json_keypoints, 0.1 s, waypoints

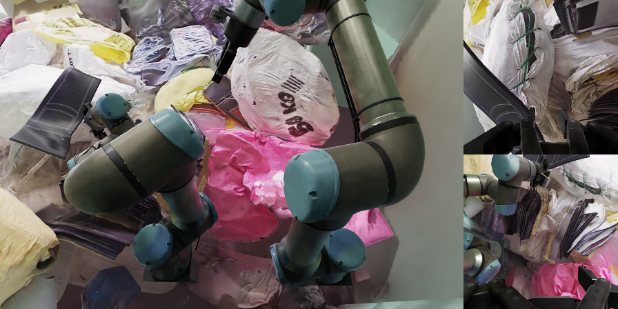R 443 96 573, -22 47 -85, 96 -7 -29, 87. L 430 590 325, 28 64 -72, -69 -39 -62, 36. Camera -159 32 1140, 50 2 -87, 2 -100 -1
{"right": {"points": [469.1, 39.0, 675.1, 391.4, 99.8, 588.1, 494.0, 91.9, 557.3]}, "left": {"points": [395.7, 513.7, 411.4, 410.6, 579.0, 307.9, 449.2, 600.9, 342.6]}}

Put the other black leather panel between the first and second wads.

{"right": {"points": [468.9, 38.9, 675.2, 391.2, 99.7, 588.2, 494.0, 91.8, 557.4]}, "left": {"points": [424.5, 516.4, 408.0, 444.3, 594.5, 314.7, 472.6, 618.5, 358.3]}}
